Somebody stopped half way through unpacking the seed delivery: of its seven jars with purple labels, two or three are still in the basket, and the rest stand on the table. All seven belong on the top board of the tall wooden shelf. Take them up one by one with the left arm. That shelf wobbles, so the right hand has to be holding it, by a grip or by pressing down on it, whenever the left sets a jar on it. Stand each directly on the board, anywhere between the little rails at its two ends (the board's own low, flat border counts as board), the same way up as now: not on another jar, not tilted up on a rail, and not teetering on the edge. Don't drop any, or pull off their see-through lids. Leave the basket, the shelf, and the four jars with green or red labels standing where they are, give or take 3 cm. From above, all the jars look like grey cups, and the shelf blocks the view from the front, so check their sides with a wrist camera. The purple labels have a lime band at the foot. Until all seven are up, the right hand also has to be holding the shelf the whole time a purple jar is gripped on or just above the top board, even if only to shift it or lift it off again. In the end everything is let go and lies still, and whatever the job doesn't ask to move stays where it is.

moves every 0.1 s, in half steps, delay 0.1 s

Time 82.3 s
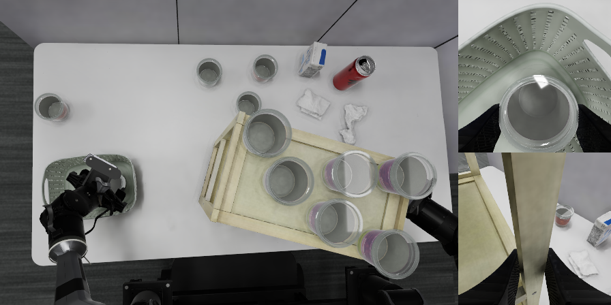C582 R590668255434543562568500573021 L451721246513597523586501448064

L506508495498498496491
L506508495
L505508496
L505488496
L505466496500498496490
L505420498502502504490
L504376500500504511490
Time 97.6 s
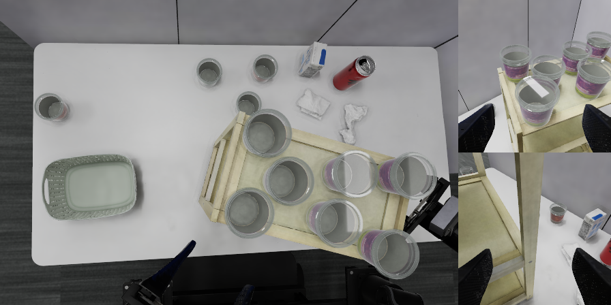C582 R601661246434542563568498573072 L512603223556538573580497440078

R498480495 L498498495
R496480495 L497498497
R496480495 L495498498
R496480495 L497498497
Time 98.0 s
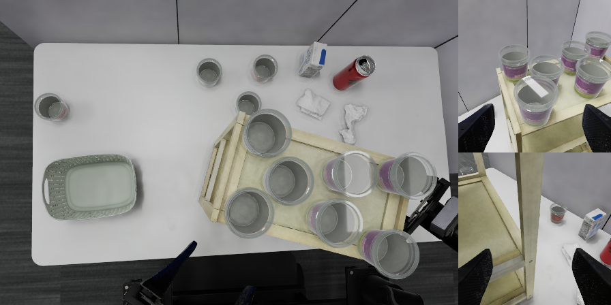C582 R601661246434542563568499573072 L512603223556538573580497440078

R496480495 L497498497
R496480495 L497498497
R496480495 L497498497
R496484495 L497498497
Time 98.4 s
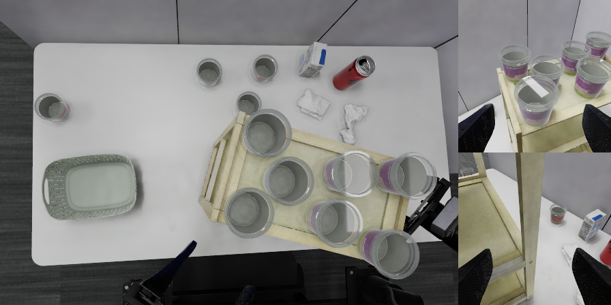C582 R601660246434541563568498573072 L512603223556538573580497440078

R498490496 L497498497
R499496498 L497500497
hold
hold
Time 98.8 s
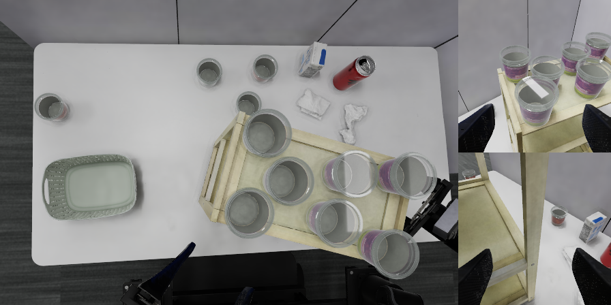C582 R601659245433540563568498573072 L512602222556538573580497440078

hold
hold
hold
hold
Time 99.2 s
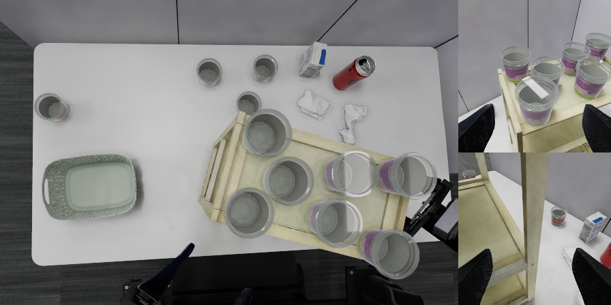C582 R601659245433540563568498573072 L512602222556537574580497440078

hold
hold
hold
hold
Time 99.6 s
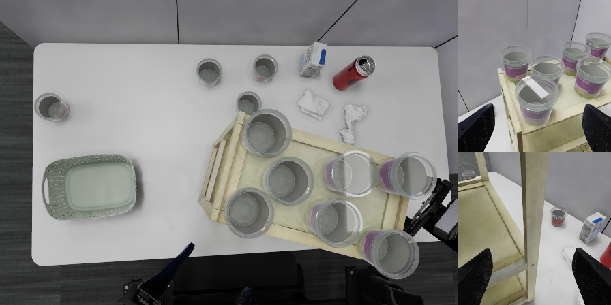C582 R601659245433540563568498573072 L512603222556538574580497440078

hold
hold
hold
hold
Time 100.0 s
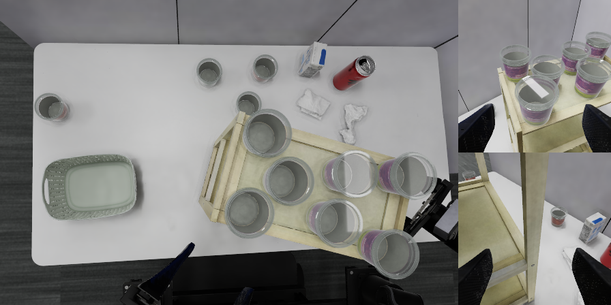C582 R601659245433540563568499573072 L512603222556538573580497440078

done
